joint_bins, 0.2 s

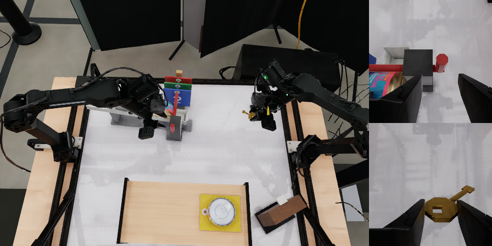R joints -48 69 51 -56 -23 -43, 134 -251 151, -7 47 -88, 100 -1 -9, 30. L joints 17 86 71 -41 12 17, 78 80 208, -4 -60 -80, -100 6 0, 32. Camera -303 12 1066, 40 -1 -92, 2 -100 1

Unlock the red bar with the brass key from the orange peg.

140 129 126 139 134 119 0 128 128 128 128 128 128 101
